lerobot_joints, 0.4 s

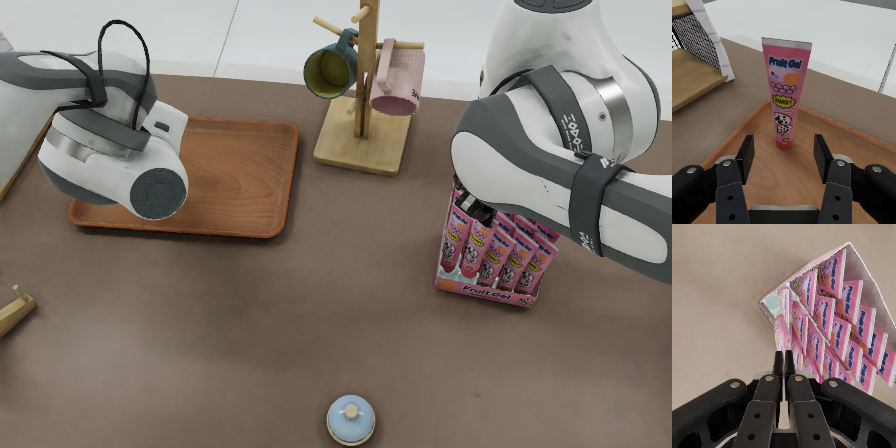R joints 65 3 -37 -111 -1 115 -17, 496 -136 190, 2 -2 -100, 75 -67 3, 5. L joints -11 14 0 -124 110 146 -136, 678 444 88, 72 48 -50, 56 -83 1, 57. Camera 2 2 851, 57 7 -82, 12 -99 -1
{"right_j1.pos": 65.5, "right_j2.pos": 3.0, "right_j3.pos": -36.6, "right_j4.pos": -111.4, "right_j5.pos": -1.3, "right_j6.pos": 114.6, "right_j7.pos": -17.0, "right_grip.pos": 5, "left_j1.pos": -10.7, "left_j2.pos": 14.0, "left_j3.pos": -0.1, "left_j4.pos": -123.9, "left_j5.pos": 109.6, "left_j6.pos": 145.6, "left_j7.pos": -136.0, "left_grip.pos": 66}

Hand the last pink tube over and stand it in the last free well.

{"right_j1.pos": 65.5, "right_j2.pos": 2.8, "right_j3.pos": -36.6, "right_j4.pos": -111.3, "right_j5.pos": -1.4, "right_j6.pos": 114.3, "right_j7.pos": -16.9, "right_grip.pos": 0, "left_j1.pos": -10.0, "left_j2.pos": 15.5, "left_j3.pos": 0.0, "left_j4.pos": -122.7, "left_j5.pos": 112.3, "left_j6.pos": 146.4, "left_j7.pos": -137.1, "left_grip.pos": 66}
